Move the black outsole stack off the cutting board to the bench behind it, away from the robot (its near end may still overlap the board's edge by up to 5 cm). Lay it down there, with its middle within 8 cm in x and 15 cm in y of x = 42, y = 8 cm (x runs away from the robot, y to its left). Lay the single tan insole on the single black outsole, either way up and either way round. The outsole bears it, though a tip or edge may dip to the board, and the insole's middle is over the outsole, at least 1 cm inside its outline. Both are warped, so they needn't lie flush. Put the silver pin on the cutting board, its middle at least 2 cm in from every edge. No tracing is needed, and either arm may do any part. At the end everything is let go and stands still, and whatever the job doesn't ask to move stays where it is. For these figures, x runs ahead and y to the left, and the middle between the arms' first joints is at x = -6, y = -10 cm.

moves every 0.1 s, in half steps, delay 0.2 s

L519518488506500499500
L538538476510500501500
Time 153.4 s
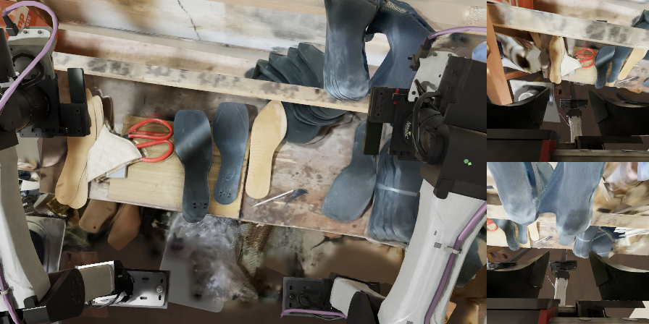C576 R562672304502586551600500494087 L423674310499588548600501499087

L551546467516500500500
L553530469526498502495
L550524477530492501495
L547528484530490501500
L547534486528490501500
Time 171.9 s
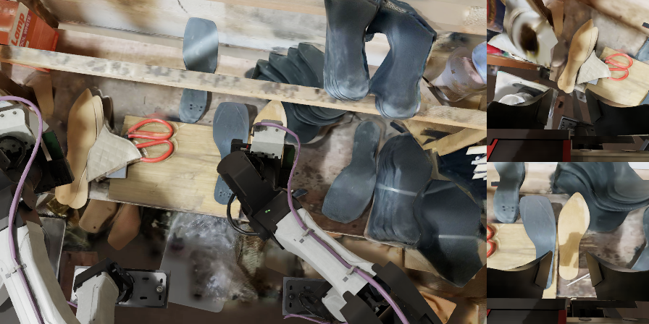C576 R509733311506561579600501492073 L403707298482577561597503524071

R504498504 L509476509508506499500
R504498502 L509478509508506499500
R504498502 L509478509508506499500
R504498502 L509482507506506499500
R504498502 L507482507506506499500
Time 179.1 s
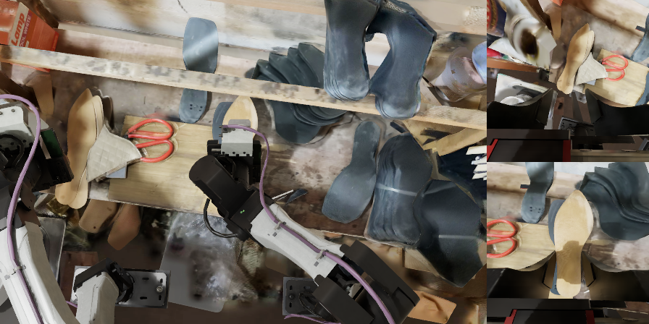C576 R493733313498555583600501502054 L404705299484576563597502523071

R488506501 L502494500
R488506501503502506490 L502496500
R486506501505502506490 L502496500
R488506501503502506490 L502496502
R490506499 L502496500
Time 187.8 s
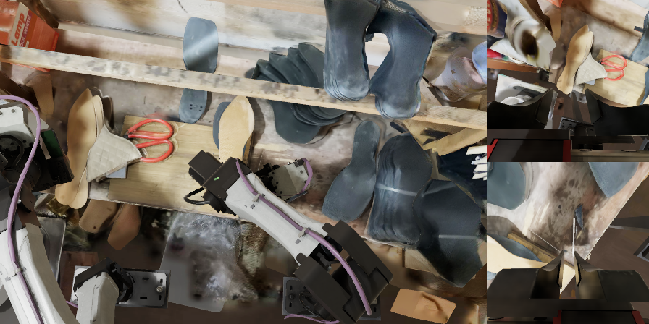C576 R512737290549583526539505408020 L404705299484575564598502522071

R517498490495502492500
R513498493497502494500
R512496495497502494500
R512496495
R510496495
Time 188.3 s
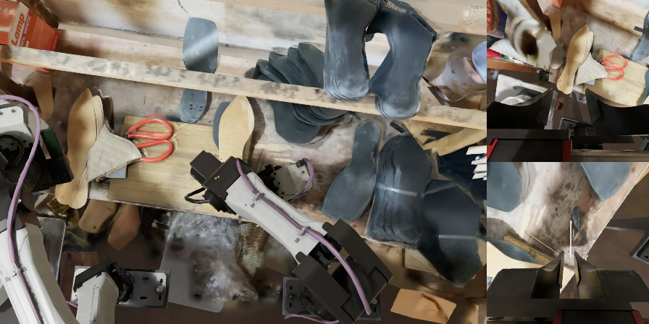C576 R514737289551583524539502408020 L404705299484575564598502522071

R508496495
R508498495
R508514497498498496500
R508530499500494496500
R506538501500494498500
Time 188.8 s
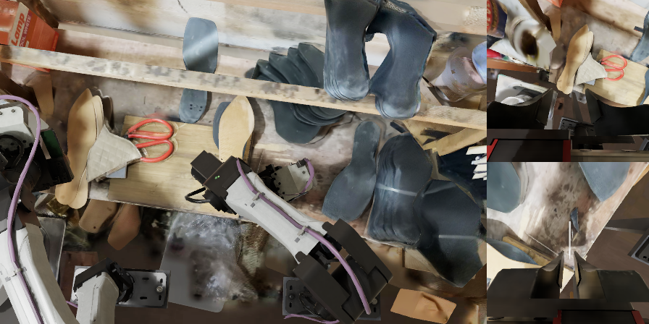C576 R514737288552582523539501408020 L404705299484575564598502522071

R499538508502494502500
R491530515506494503500
R491526513506494503500
R495524507506494503500
R496522502506494503500
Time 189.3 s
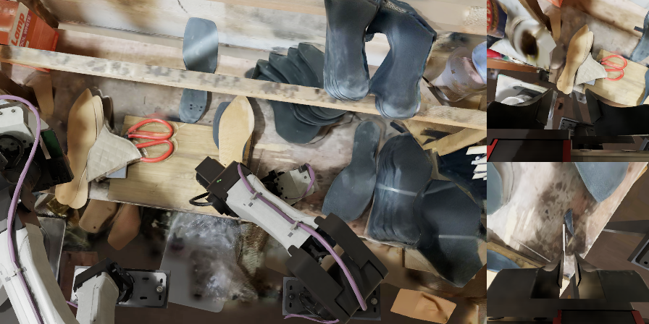C576 R517743286554582521539498408020 L404705299484575564598502522071

R494516505504494504500
R496516504504494504500
R494516503502494504480
R494516503502496504480
R498516496498496502492
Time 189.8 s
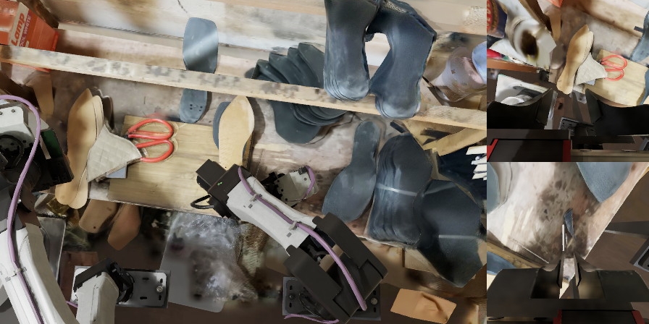C576 R517745287554581523540500408014 L404705299484575564598502522071

R499516490494496503500
R499516490494496503500
R499516490494496503500
R499482490494496503500
R497448490494494503500
R486416501494484503500
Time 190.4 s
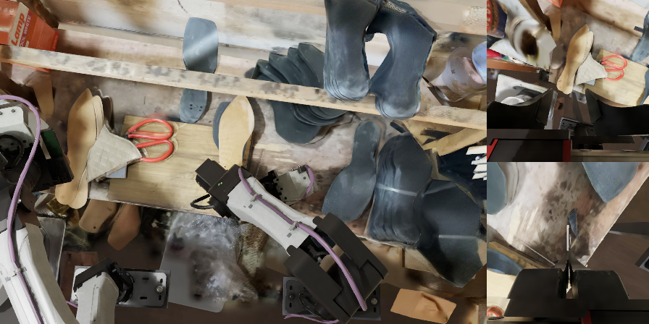C576 R516745288553581525540502408000 L404705299484575564598502522071

R469388515496474504500
R471408515498474504500
R488442501496480500500
R503470490496486496500
R501476494498488498500
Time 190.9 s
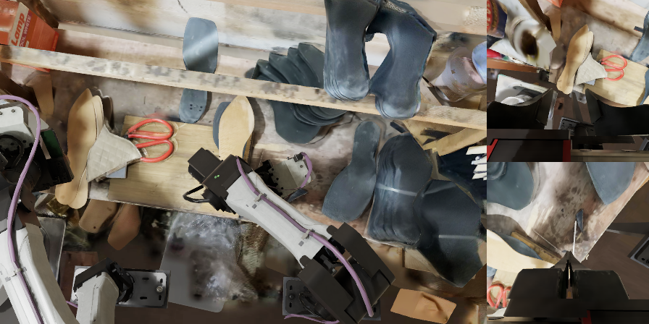C576 R513734290550582527545503411000 L404705299484575564598502522071

R496478498500488500500
R494478499500488502500
R494478501502490502500
R494478501502490502500
R494478501502490502500
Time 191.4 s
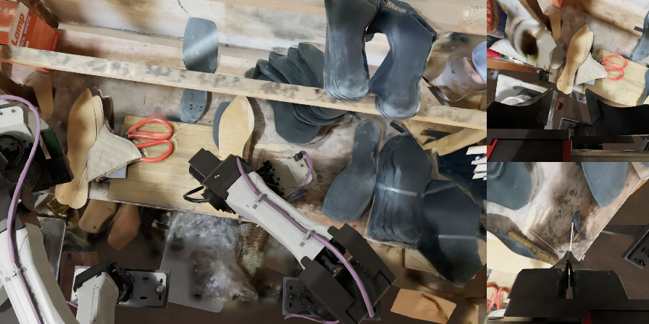C576 R514733289552582526546500411000 L404705299484575564598502522071

R494478501502490502500
R494478501502490502500
R494478501502490502500
R494480501502492502500
R494482503502494502500
R496488504
R497492506
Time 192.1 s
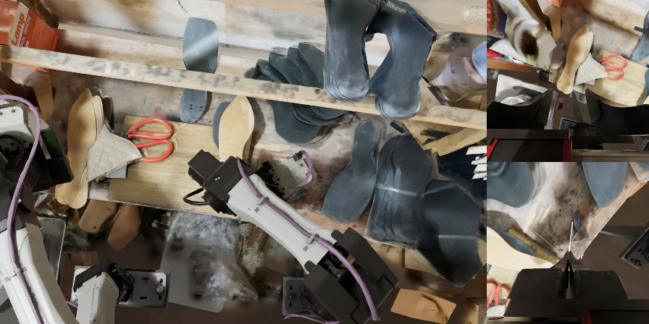C576 R514731289550582528549499413000 L404705299484575564598502522071

R497494506
R497494506
R497494506
R497494506
R497494506
R497494506
R496496504
R498498502
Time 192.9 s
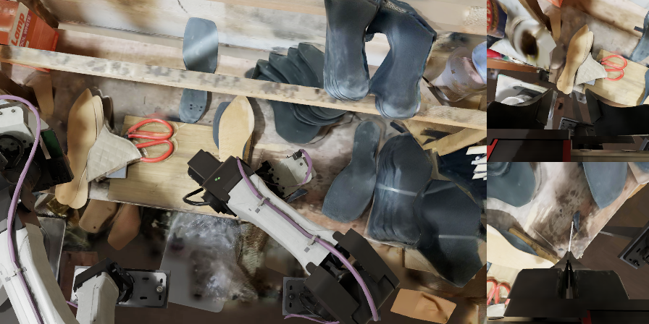C576 R514731289550582528550499413000 L404705299484575564598502522071

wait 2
R510526495500510500524
R517552490500518498524
R523566488498522498518
R515576491500520500500
R506576499500516502500
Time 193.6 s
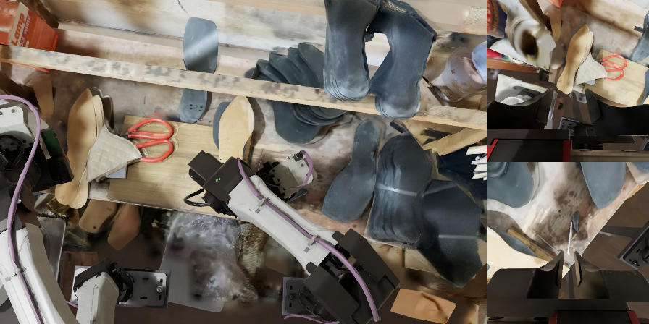C576 R515732288552581527549498413024 L404705299484575564598502522071

R500574502500514504500
R498568502502512504500
R498562502502512504500
R498552502500510504500
R498550500500510504500
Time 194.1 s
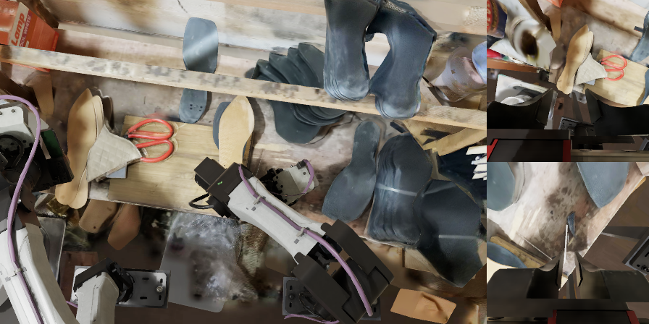C576 R517740287554581525545498411024 L404705299484575564598502522071

R500548498500510502500
R504546496498510502500
R501546494498508500500
R501546492498508502500
R501544492498508502500
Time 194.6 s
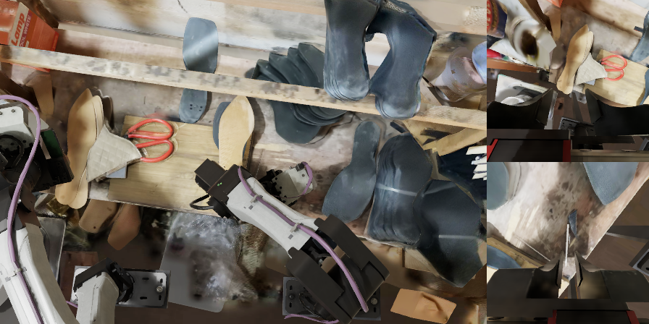C576 R516744287553581526544499410024 L404705299484575564598502522071

R501540492498508502500
R499536494498508502500
R501534494496508500500
R501534494496508500500
R501534492496508500500
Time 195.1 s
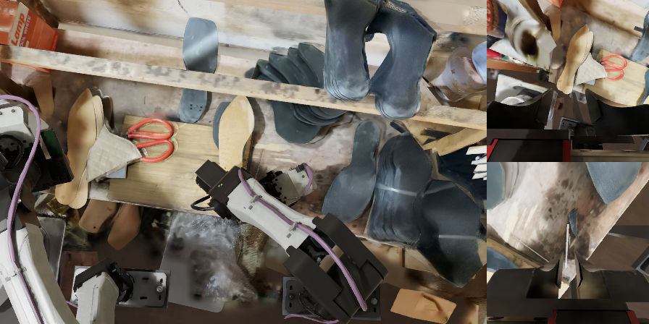C576 R516745287553581526544500410024 L404705299484575564598502522071

R501534492496508500500
R501534492496508500500
R501534492496508500500
R501534492496508500500
R501534492496508500500
R500534498496508500500
R498534502496506500500
R496534502496506500476
R496534500496506500476
R498534496496506502489
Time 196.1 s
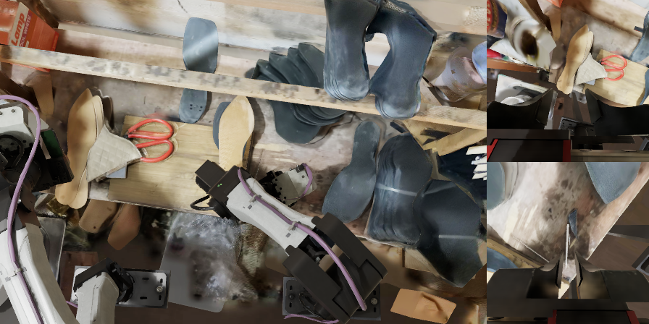C576 R516745288553580526544500410011 L404705299484575564598502522071

R496534498496508504500
R496534498496508504500
R496534498496508504500
R494506501498506504499
R494478503499506506499
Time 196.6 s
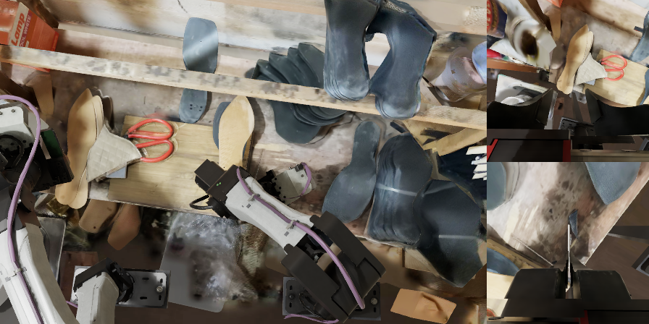C576 R517745288554580526544499410002 L404705299484575564598502522071

R490450503499502506499
R490424505499498506499
R492404501498486504499
R494398497496474500499
R501428490494476497499
R509460489491484495499
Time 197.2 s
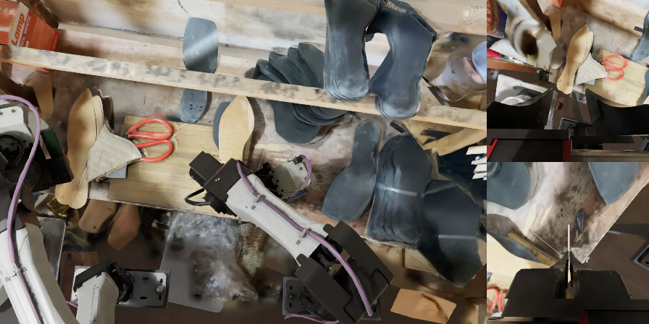C576 R513733291549582530547505412002 L404705299484575564598502522071

R513484487491490493499
R509490491495494494499
R506492495498496496499
R504492498
R504492498
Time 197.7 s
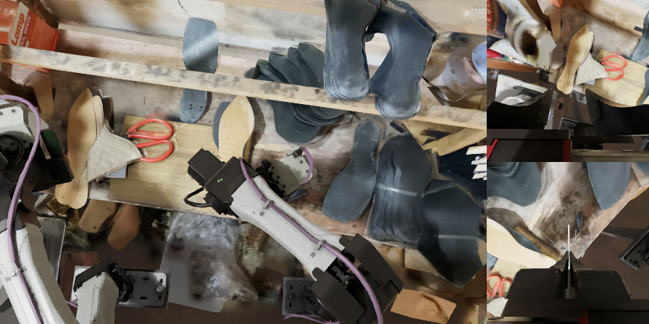C576 R513729290548582531552502415002 L404705299484575564598502522071

R504492498
R504492498
R504492498
R504492498
R504492500
R502492500
R500492502
R498494502
R498494502
